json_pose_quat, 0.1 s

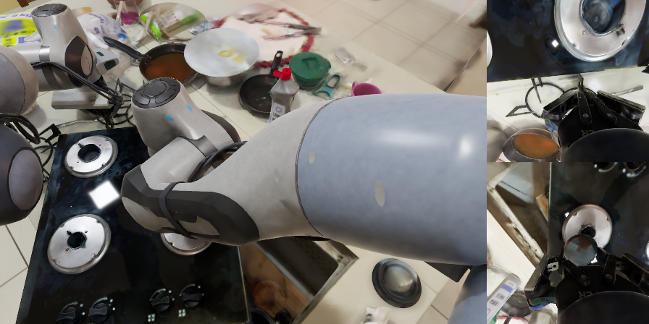R 460 130 100, -1 -1 -100, -34 94 -1, 79. L 748 427 43, 0 1 -100, -9 100 1, 4. Camera 148 2 748, 55 2 -84, 4 -100 0
{"right": {"position": [0.460, 0.130, 0.100], "rotation": [0.004, 0.170, -0.985, 0.006], "gripper": 0.079}, "left": {"position": [0.748, 0.427, 0.043], "rotation": [0.001, 0.044, -0.999, -0.003], "gripper": 0.004}}

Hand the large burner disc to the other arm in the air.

{"right": {"position": [0.470, 0.172, 0.101], "rotation": [0.009, 0.167, -0.986, 0.004], "gripper": 0.065}, "left": {"position": [0.747, 0.416, 0.053], "rotation": [0.000, 0.047, -0.999, 0.001], "gripper": 0.000}}
